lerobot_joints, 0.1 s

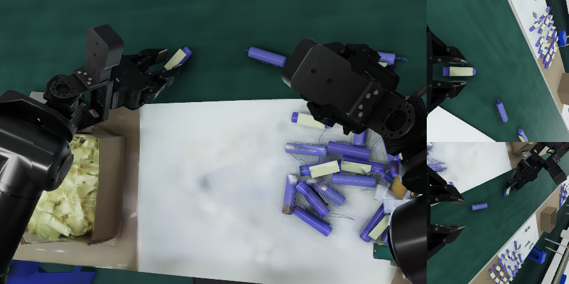R joints 2 -38 24 -121 -4 47 31, 432 -142 138, 50 51 -70, 81 -56 17, 42. L joints -7 24 -26 -90 5 40 -28, 481 132 31, 48 -48 -73, -70 -71 0, 34. Camera 296 -177 708, 6 31 -95, 2 -95 -31
{"right_j1.pos": 2.0, "right_j2.pos": -38.5, "right_j3.pos": 23.9, "right_j4.pos": -120.9, "right_j5.pos": -3.9, "right_j6.pos": 46.9, "right_j7.pos": 30.6, "right_grip.pos": 39, "left_j1.pos": -6.6, "left_j2.pos": 24.4, "left_j3.pos": -25.5, "left_j4.pos": -90.5, "left_j5.pos": 5.2, "left_j6.pos": 40.2, "left_j7.pos": -27.8, "left_grip.pos": 31}

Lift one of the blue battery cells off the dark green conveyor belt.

{"right_j1.pos": 2.0, "right_j2.pos": -38.5, "right_j3.pos": 23.9, "right_j4.pos": -120.9, "right_j5.pos": -3.9, "right_j6.pos": 46.9, "right_j7.pos": 30.6, "right_grip.pos": 39, "left_j1.pos": -7.3, "left_j2.pos": 23.5, "left_j3.pos": -25.8, "left_j4.pos": -88.8, "left_j5.pos": 5.0, "left_j6.pos": 39.7, "left_j7.pos": -27.3, "left_grip.pos": 0}
